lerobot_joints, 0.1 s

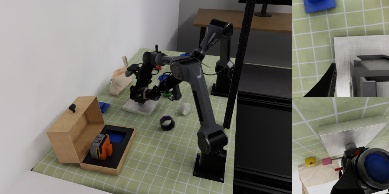R joints 59 107 -58 -74 35 -51, 320 1 89, 73 10 -67, 9 96 25, 52. L joints -43 124 -102 15 56 -40, 400 1 90, 42 -6 -90, -13 -99 1, 96. Camera 0 1059 745, 27 -81 -52, -95 -32 0
{"right_j1.pos": 59.4, "right_j2.pos": 107.2, "right_j3.pos": -58.2, "right_j4.pos": -74.3, "right_j5.pos": 34.7, "right_j6.pos": -50.7, "right_grip.pos": 52, "left_j1.pos": -43.3, "left_j2.pos": 124.1, "left_j3.pos": -102.3, "left_j4.pos": 14.8, "left_j5.pos": 55.9, "left_j6.pos": -39.5, "left_grip.pos": 96}

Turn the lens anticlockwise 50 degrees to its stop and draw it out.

{"right_j1.pos": 59.4, "right_j2.pos": 107.2, "right_j3.pos": -58.2, "right_j4.pos": -74.3, "right_j5.pos": 34.7, "right_j6.pos": -50.7, "right_grip.pos": 11, "left_j1.pos": -43.3, "left_j2.pos": 124.1, "left_j3.pos": -102.3, "left_j4.pos": 14.8, "left_j5.pos": 55.9, "left_j6.pos": -39.5, "left_grip.pos": 96}
